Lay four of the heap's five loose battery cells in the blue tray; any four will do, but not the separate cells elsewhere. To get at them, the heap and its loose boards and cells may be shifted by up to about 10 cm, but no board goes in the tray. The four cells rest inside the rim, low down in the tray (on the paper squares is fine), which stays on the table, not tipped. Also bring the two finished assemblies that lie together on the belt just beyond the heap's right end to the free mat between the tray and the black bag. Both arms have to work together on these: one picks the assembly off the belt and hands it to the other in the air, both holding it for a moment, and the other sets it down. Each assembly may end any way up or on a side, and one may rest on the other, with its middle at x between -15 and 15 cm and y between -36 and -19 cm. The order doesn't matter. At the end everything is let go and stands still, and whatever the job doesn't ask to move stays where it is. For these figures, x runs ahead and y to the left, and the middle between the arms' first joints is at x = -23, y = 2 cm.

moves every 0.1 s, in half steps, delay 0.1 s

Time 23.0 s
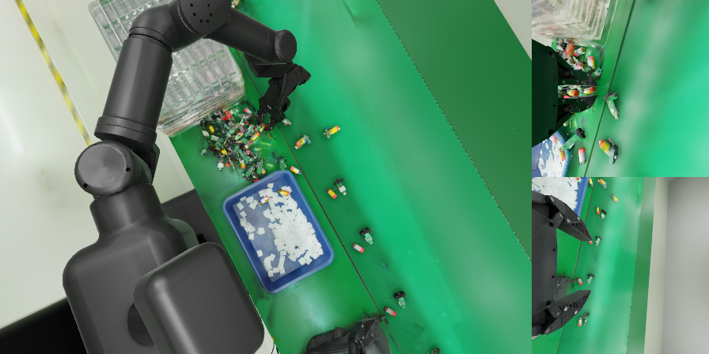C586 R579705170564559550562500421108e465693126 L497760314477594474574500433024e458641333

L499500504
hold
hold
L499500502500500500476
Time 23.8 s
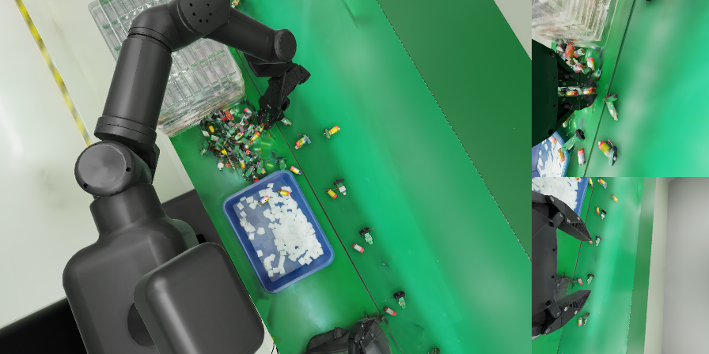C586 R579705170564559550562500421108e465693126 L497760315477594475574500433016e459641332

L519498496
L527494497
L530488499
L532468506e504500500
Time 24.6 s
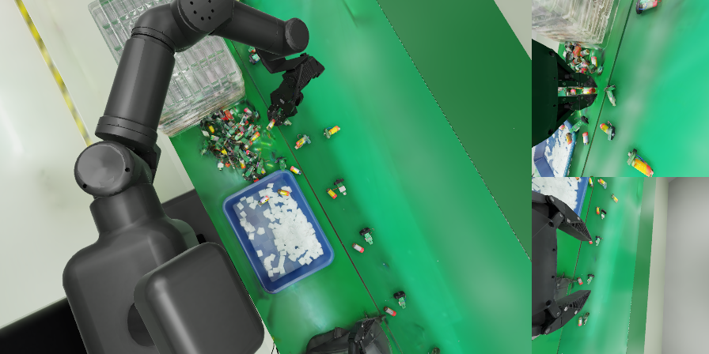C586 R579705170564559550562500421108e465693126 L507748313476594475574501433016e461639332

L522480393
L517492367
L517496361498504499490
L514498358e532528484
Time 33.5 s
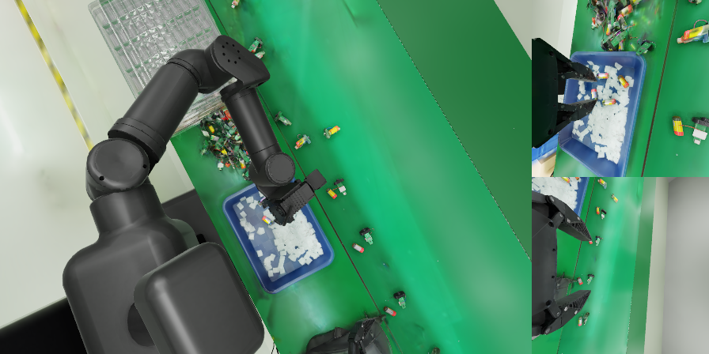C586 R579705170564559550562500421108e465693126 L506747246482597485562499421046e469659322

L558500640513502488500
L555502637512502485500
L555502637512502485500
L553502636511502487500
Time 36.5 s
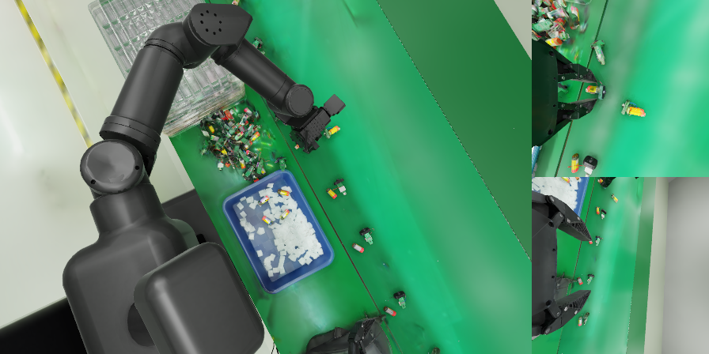C586 R579705170564559550562500421108e465693126 L528760299500600500572500430042e464649329

L499504502
L499502502
hold
L497502503
L497502503
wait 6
R500500500500500500476 L500500500500498500460
R500500500500500500476 L500500500500498500460
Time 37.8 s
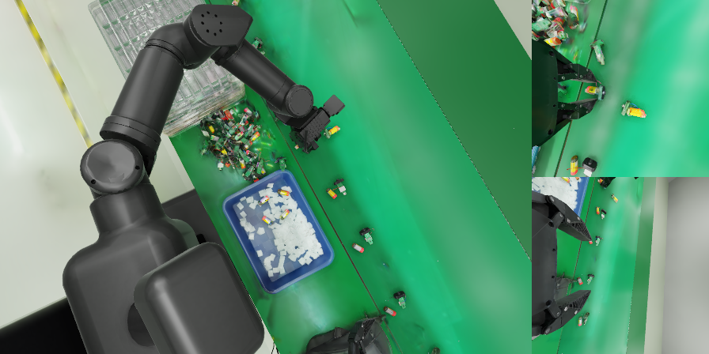C586 R579705170564559550562500421105e465693126 L528761299499600500572501430031e464650329

R500500500500500500480 L500496500500500500469
R500498500500500500491 L500492500500500500480
R492508533505482498500 L503474497499500497480
R482516564510466497500e489478462 L506456496497500497480
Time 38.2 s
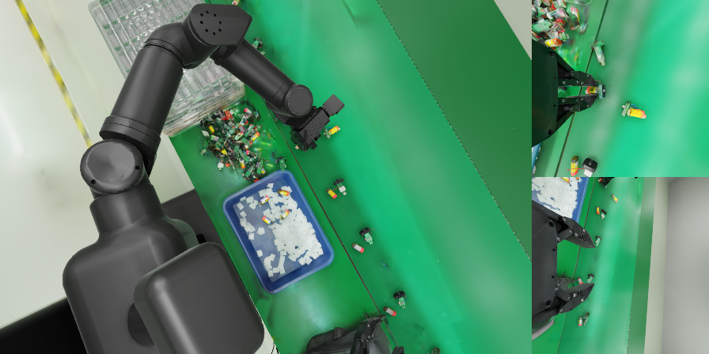C586 R579704173562556554566500425084e465692124 L527759299500600500571500430021e462648329

R470536585513454501500e499472448 L517440479488502491490
R468538595514446497500 L524432460478506485490
R464544604516442498500 L536440435464512476490
R465542609515440499500 L546450419455514468490
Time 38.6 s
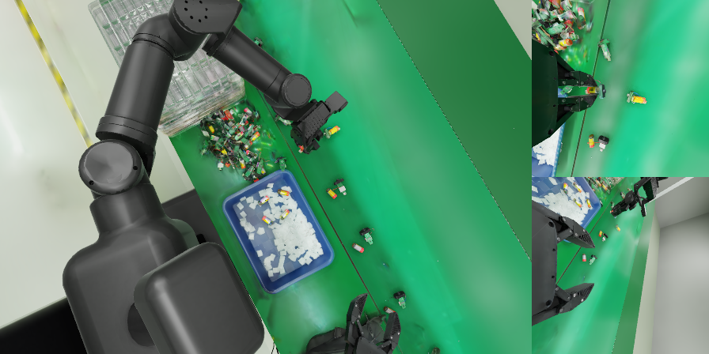C586 R573711193537547580589505455084e469689118 L532747290510598483567480428021e458645332

R468538612516440498500 L545456410451514466490
R470532613517440496500 L543460411451514466490
R470534613517440496500 L543462410451516466490
R471530613517440494500 L543464410451516466490
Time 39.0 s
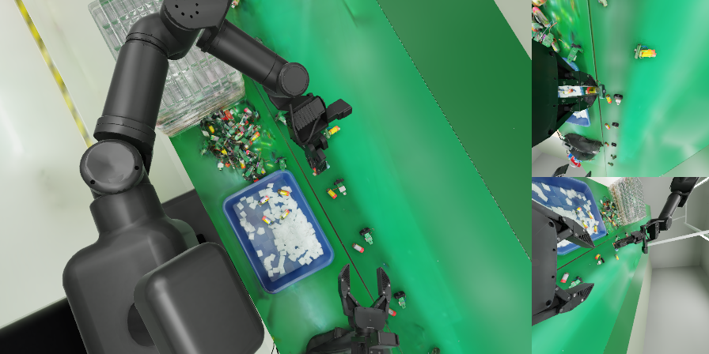C586 R565718216498536593600505500084e486691120 L542738270530579446547438437021e457647331

R475528604517446496500 L545464406448516467490
R481524593514450497500 L544464408448516467490e551532473
R491516569510466497500 L541468415454516469490e556534466
R498506549508480497500 L535476421460514472490
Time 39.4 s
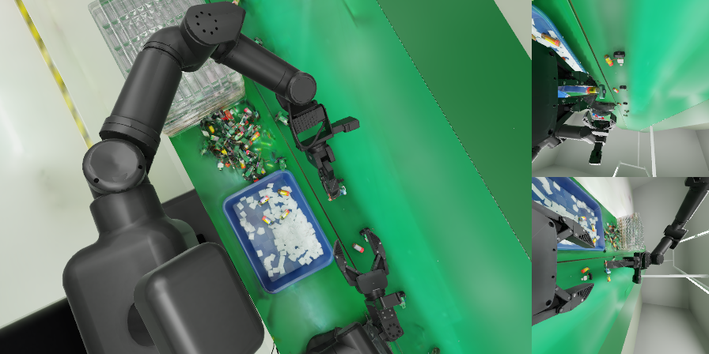C586 R560723234467527590594501534084e503694132 L551729250537543418521410462020e465653327

R498502523503490499500 L526484444471508480490
R501500509 L516492463483506489490
L512494485491502495490
L507498494
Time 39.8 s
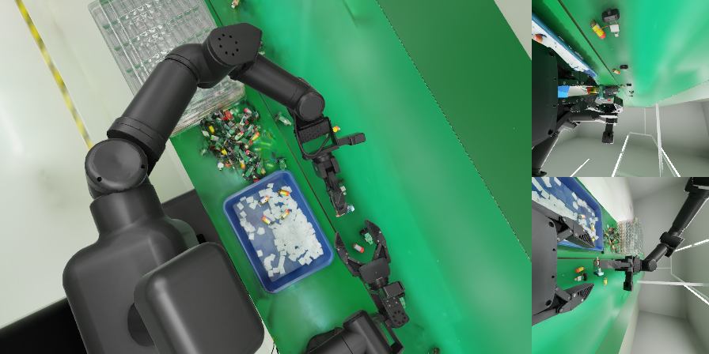C586 R559723237463526589593500538084e507694137 L554726242536526411510403476020e471658322

L503498499
L503496499
L503496497
L503496497
L503496499
L503498499
hold
R493506519
R485514539
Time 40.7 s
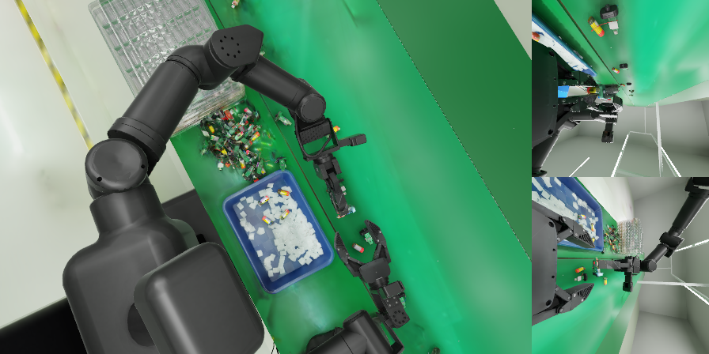C586 R559724238463527589592500538084e507694138 L555726242537526411510403476020e472659321

R479514550
R479512550
R486506535
R492502521
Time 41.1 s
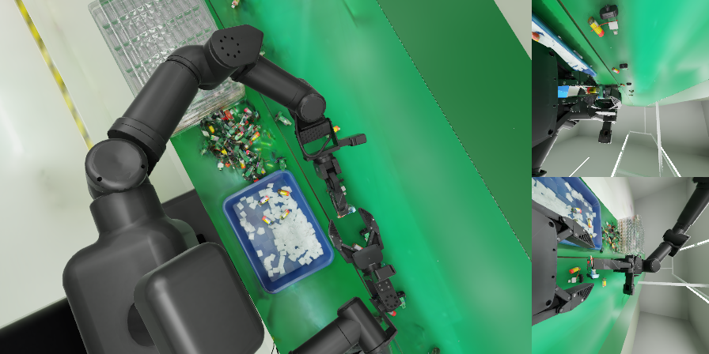C586 R555727247463526589592500539084e507696141 L555726242537526411510403476020e472659321

R499500508
R500500504e506496496
Re507496494
hold
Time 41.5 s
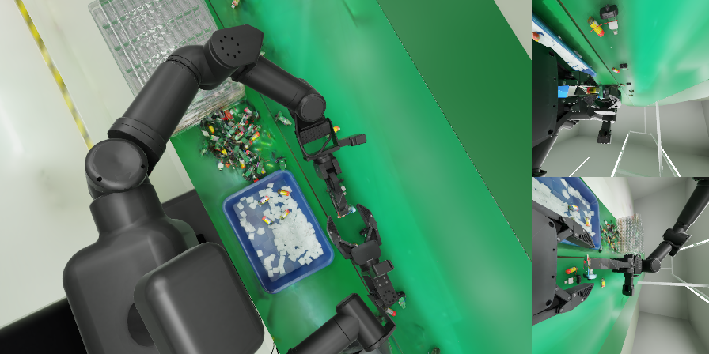C586 R555727248463526589592501538084e507696142 L555726242537526411510403476020e472659321

hold
hold
R501498503503500499460
R501498503503500499460
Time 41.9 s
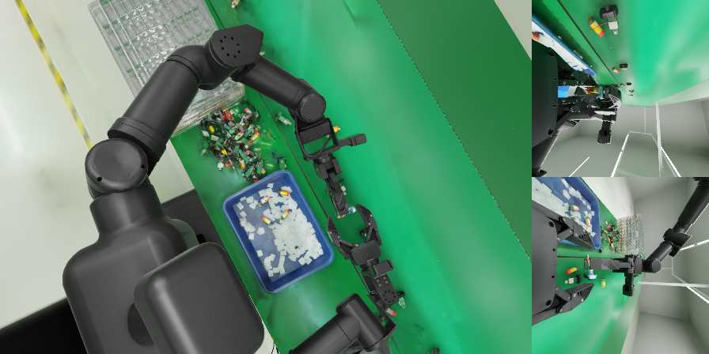C586 R555727248463526589592500538077e507695142 L555726242537526411510403476020e472659321

R499500502500500500460
R499498502500500500460
R499498502500500500460
R499500502500500500460
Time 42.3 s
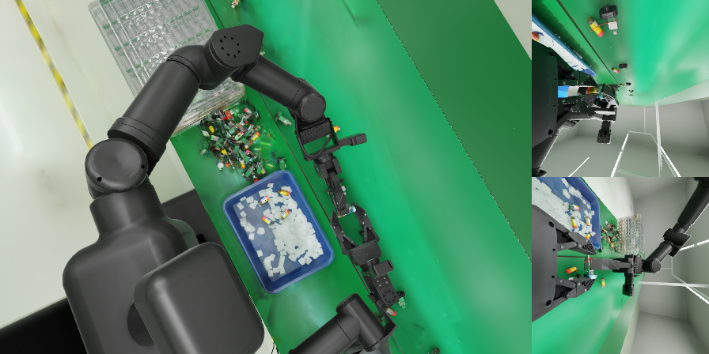C586 R555727248463526589592500538055e507695142 L555726242537526411510403476020e472659321

R499500502500500500460
hold
L497500501500500500522
L496498505500500500522
R500500489498500499490 L491498522504500501519
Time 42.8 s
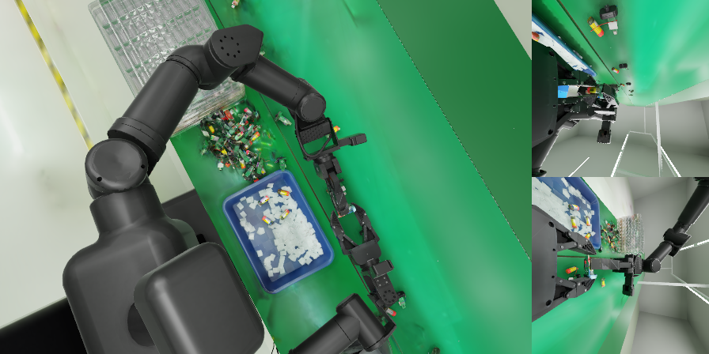C586 R555727248463526589592500538055e507695141 L555726241537525410510403477033e471658322

R503500475496500499490 L490498543507498503508
R495508440483500494490 L492508570520496510500
R484516413472500489490 L493516585531494514500
R473526387460500482490 L503520598542490518500
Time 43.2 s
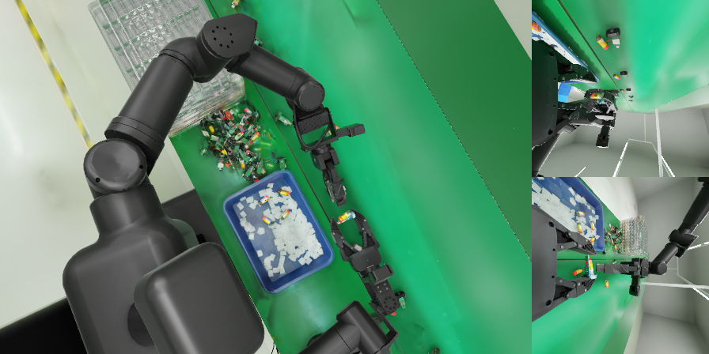C586 R554728239465537586592500538055e505692132 L553727254536540416517408464041e468653325

R461534373452500479490 L506528601551488524500
R455534367448500478490 L510530602553488525500
R453536366448500480490 L510530602553488525500
R452534368448498480490 L509532604555488525500
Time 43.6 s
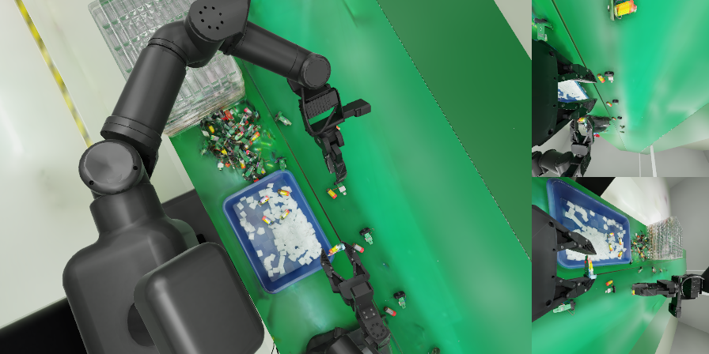C586 R547735213474570566593499537055e499682111 L553735275531575442537434435041e468645328

R452534368448498480490 L510530602555488523500
R450532369448498480490 L511530601553488523500
R448534368447498482490 L509532600553488525500
R447532370449498482490 L510530592549490523500e556482472
